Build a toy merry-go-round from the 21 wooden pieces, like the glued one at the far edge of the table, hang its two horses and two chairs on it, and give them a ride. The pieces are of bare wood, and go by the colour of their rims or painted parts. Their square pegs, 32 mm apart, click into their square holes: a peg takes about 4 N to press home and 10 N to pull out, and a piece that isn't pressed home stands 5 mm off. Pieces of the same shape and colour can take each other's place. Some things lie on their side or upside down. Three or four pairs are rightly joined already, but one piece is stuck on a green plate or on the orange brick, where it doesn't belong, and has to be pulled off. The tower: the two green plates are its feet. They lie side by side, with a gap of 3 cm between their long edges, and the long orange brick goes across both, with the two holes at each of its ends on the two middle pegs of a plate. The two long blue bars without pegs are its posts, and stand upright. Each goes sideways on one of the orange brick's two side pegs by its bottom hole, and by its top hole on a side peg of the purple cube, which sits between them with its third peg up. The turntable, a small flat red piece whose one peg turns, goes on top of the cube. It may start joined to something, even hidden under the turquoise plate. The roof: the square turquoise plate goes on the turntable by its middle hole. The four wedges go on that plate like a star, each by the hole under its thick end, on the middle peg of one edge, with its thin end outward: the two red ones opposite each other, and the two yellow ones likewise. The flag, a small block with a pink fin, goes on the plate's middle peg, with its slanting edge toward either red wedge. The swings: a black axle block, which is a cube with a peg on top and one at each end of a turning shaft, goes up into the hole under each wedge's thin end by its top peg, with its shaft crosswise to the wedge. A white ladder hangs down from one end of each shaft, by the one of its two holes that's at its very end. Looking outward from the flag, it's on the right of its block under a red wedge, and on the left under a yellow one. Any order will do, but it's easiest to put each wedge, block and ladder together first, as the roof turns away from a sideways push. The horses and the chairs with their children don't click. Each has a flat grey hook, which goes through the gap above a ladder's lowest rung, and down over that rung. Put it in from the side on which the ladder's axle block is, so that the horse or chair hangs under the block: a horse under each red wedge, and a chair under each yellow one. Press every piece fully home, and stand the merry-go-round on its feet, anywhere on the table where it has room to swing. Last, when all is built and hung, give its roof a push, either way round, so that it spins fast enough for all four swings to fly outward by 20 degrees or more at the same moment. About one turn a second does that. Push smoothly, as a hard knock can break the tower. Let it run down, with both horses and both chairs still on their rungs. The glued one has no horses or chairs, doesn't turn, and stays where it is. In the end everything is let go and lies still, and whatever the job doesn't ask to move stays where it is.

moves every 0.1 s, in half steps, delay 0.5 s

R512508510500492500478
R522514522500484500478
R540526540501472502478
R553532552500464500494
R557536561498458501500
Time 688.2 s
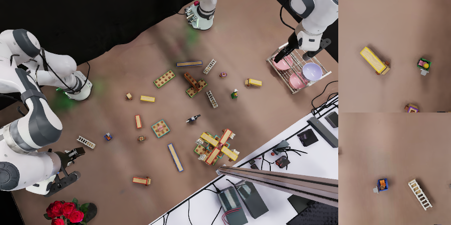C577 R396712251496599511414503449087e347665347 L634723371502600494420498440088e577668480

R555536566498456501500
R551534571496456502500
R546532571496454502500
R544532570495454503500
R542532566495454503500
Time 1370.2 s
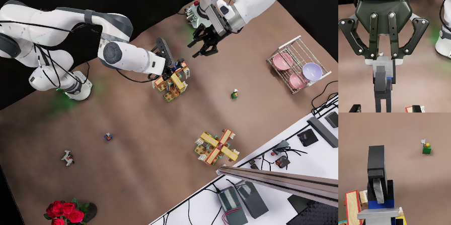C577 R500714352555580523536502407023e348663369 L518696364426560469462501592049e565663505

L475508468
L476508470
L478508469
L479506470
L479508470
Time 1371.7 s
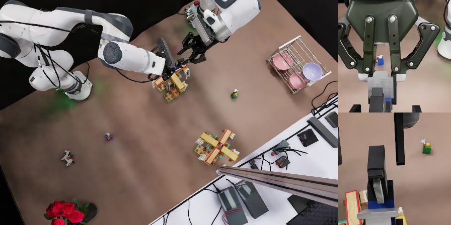C577 R500714352555581523536502407023e348663369 L508702359427561469461500592049e562663499

L496498488
L500498496
hold
L503498505
L503498505
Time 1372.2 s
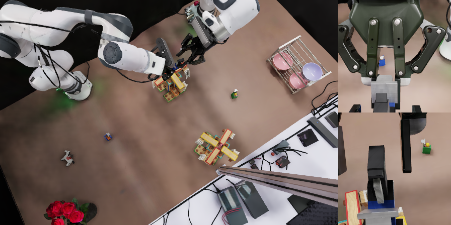C577 R500714352555581523536502407023e348663369 L507703357427560469461500592049e562663498

L503500505
L503500505
L503500505
L503500505
L503500505
L503500505
L503500505
L503500505
L501500506
L503500505
L503502505
L503502505
L502502504
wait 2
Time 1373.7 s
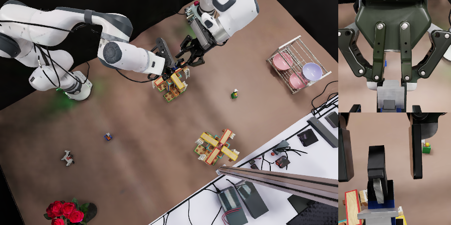C577 R500714352555581523536501407023e348663369 L506702355427560468460500592049e562663496

hold
hold
L500500500500500500460
L500500500500500500460
L500500500500500500460
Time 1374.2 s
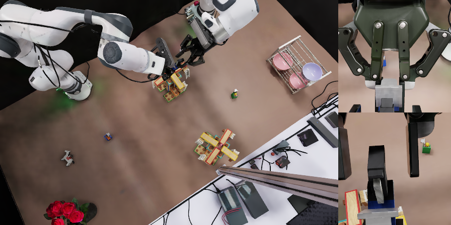C577 R500714352555581523536501407023e348663369 L506702355427560468460499592049e562663497

L500500500500500500470
L500500500500500500486
L500500500500500500488
L500500500500500500488
L500500500500500500488
hold
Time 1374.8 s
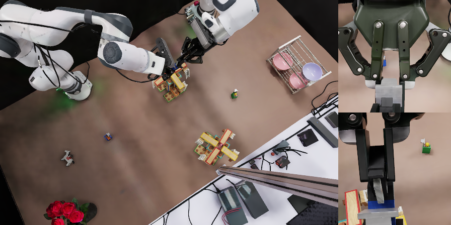C577 R500714352555581523536501407023e348663369 L507702355427560468460499592013e562663497

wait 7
R500500500500500500516
R500500500500500500516
R500500500500500500516
R500500500500500500511
hold
hold
hold
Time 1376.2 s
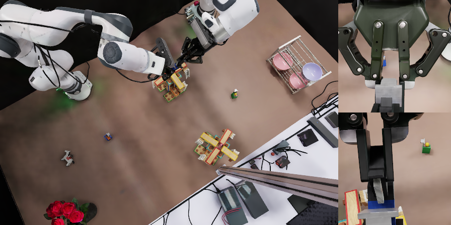C577 R500714352555581523536501407025e348663369 L507702355427560468460499592013e562663497

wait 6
R492488497
R483474493
R474460488
R465452488
R464450491
R466450495
R470454495
R472456494
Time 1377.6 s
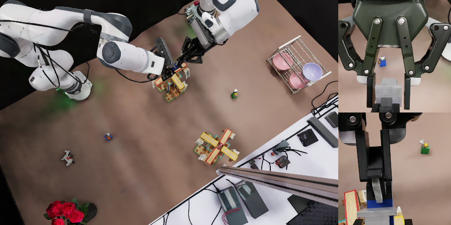C577 R499713351555580522536501407039e348663369 L507702356427560469460499592012e562663497

R474456493
R474456493
R477458494504496500500
R479460497504496500500
R487472500504496500500 L508500485499500503490
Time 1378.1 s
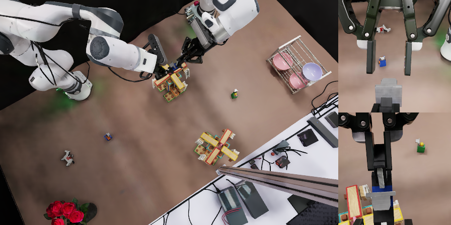C577 R493704349555581520535499406039e342663372 L507702356427560469460499592012e562663497

R493482504505496502500 L513500469499502503490
R498490505505496502500 L525500443496504506490
R501494506507498501500 L530502420496508509490
R503494505507498501500 L531518406496512509490
R503494505506498499500 L530536400495514507490
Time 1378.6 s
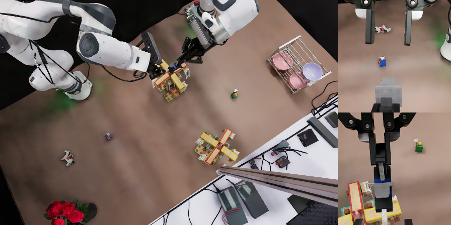C577 R488698346555581520535499406039e340663373 L507702356427560468460499592012e562663496

R506508513503496505500 L521562411495514507490
R510524520500494509500 L510580426493514508490
R517548530495490516500 L502592445493512508490
R524570535490490521500 L498594461493512508490
R530586534486488525500 L498594474494512510490
